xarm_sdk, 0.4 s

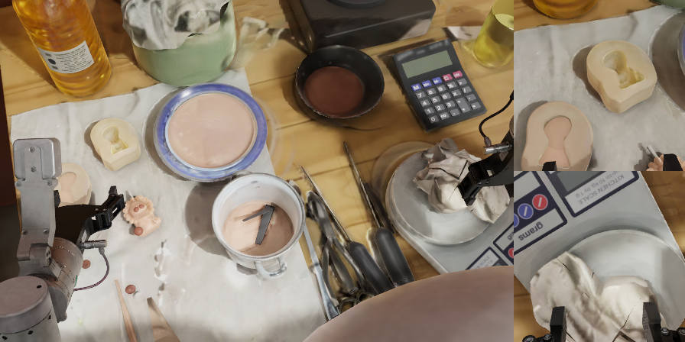R 316 -310 137, -7 0 -100, 5 100 0, 52. L 455 204 96, 78 -14 -61, -17 -98 1, 71. Camera 102 55 810, 42 -11 -90, -25 -97 0
right.set_servo_cartesian([316.1, -310.2, 137.2, -179.9, -3.7, 177.1])
right.set_gripper_position(625)
left.set_servo_cartesian([454.6, 203.7, 96.2, 178.9, -52.5, -9.1])
left.set_gripper_position(850)

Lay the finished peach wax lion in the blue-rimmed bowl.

right.set_servo_cartesian([318.9, -309.9, 168.7, -179.9, -3.3, 177.6])
right.set_gripper_position(718)
